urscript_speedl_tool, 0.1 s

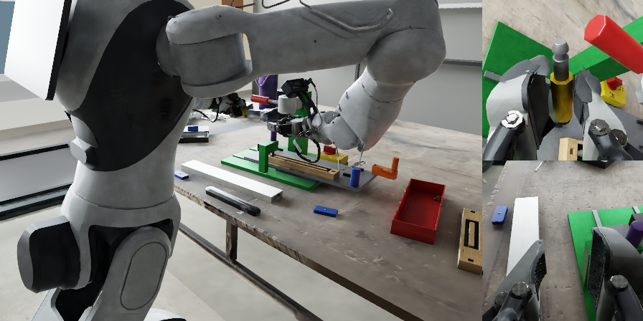R 91 260 954, -68 14 72, 73 0 69, 32. L 2 258 1177, 72 31 62, 64 -65 -41, 15. Camera 445, 0 36 93, 100 0 0

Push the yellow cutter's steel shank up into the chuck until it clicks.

speedl(in_tool([0.000, 0.000, 0.000, 0.00, 0.00, 0.00]), a=5) # right
rq_move(188) # right
speedl(in_tool([-0.089, 0.161, -0.042, -0.79, -0.01, 0.76]), a=5) # left
rq_move(255) # left
